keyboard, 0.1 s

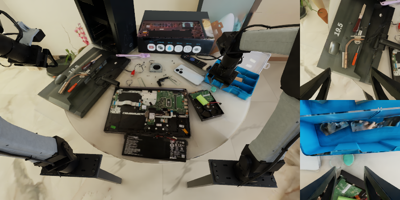R 308 504 434, 7 99 9, 76 0 -66, 51. L -416 347 420, 6 87 49, 99 0 -13, 71. Camera 556, -2 82 57, 100 3 0

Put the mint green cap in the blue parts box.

L> x1
